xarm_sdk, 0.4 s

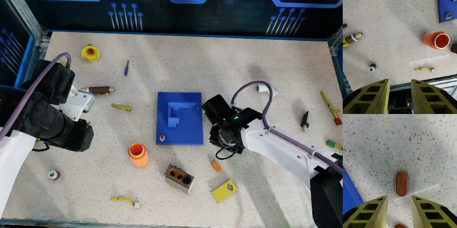R 319 -127 39, 24 -8 -97, -36 -93 -1, 27. L 240 258 236, 16 -4 -99, -21 -98 1, 26. Camera 34 34 826, 43 1 -90, 4 -100 1
right.set_servo_cartesian([319.2, -126.8, 39.2, -179.6, -14.6, -21.1])
right.set_gripper_position(251)
left.set_servo_cartesian([239.7, 257.9, 235.9, 179.6, -9.3, -12.1])
left.set_gripper_position(234)

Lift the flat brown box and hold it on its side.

right.set_servo_cartesian([316.8, -129.9, 56.2, -179.5, -14.8, -22.0])
right.set_gripper_position(252)
left.set_servo_cartesian([239.6, 257.9, 235.8, 179.6, -9.2, -12.1])
left.set_gripper_position(226)
